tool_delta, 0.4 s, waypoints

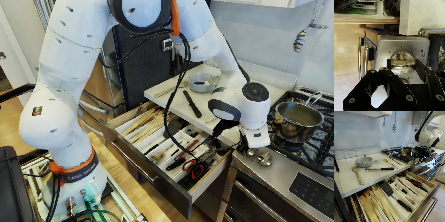R 318 597 553, 25 94 25, 67 -35 65, 50. Camera 637, -1 59 81, 100 2 0

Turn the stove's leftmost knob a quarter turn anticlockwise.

R501500499500500493460
